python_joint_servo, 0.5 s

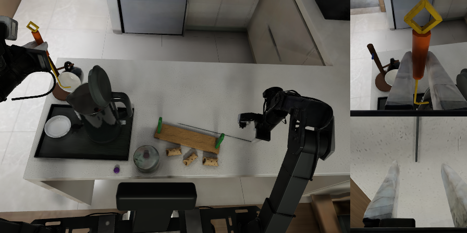R joints -12 130 -84 43 -1 -88, 362 -413 62, 0 0 -100, 97 -25 0, 48. L joints -4 93 -81 4 -4 0, 439 298 435, 95 -13 -28, -13 -99 1, 16. Camera -5 -3 871, 48 -9 -87, -2 -100 9
right.servo_j([-0.212, 2.266, -1.462, 0.750, -0.013, -1.531])
right.gripper.move(0.048)
left.servo_j([-0.078, 1.616, -1.416, 0.071, -0.073, 0.005])
left.gripper.move(0.016)

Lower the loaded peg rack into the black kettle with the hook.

right.gripper.move(0.049)
left.servo_j([0.040, 1.733, -1.403, 0.035, -0.102, 0.029])
left.gripper.move(0.000)
